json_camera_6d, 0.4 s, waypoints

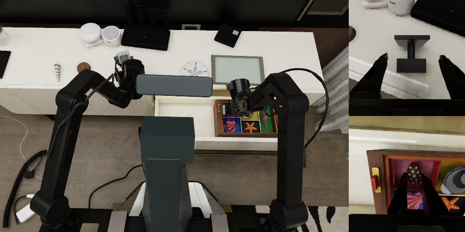R 239 -24 1046, -1 1 100, 100 -2 1, 23. L -184 -195 985, -27 -58 77, 95 -29 11, 84. Camera 1069, 1 -36 -93
{"right": {"position": [0.239, -0.024, 1.046], "rotation": [-0.021, -1.000, 0.011, 1.000, -0.021, 0.008], "gripper": 0.023}, "left": {"position": [-0.184, -0.195, 0.985], "rotation": [-0.159, -0.757, -0.634, 0.950, -0.292, 0.111], "gripper": 0.084}}

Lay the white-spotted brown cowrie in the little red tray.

{"right": {"position": [0.239, -0.020, 1.053], "rotation": [-0.029, -1.000, 0.012, 1.000, -0.029, 0.011], "gripper": 0.038}, "left": {"position": [-0.184, -0.195, 0.985], "rotation": [-0.159, -0.756, -0.634, 0.950, -0.292, 0.110], "gripper": 0.084}}
